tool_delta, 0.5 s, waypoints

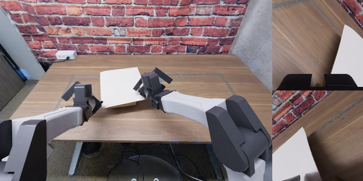R 28 523 505, -6 46 89, 80 55 -23, 74. L -198 550 433, -16 60 78, 69 -50 52, 0. Camera 610, -1 72 70, 100 1 0

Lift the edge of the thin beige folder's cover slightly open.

R493506503502498500499 L497497503497499500500
